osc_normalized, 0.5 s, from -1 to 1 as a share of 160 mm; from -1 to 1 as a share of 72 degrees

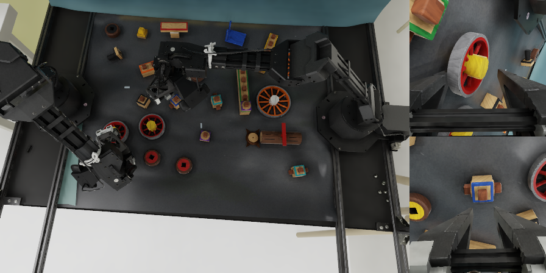R 33 95 84, 1 0 -100, -71 70 0, 24. L -107 272 36, 68 39 -63, 54 31 78, 56. Camera -307 -14 811, 27 1 -96, 7 -100 1

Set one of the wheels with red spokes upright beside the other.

[0.000, 0.000, 0.000, 0.000, 0.000, 0.000, 0.25, -0.124, -0.080, 0.108, 0.000, 0.000, -0.002, -0.72]
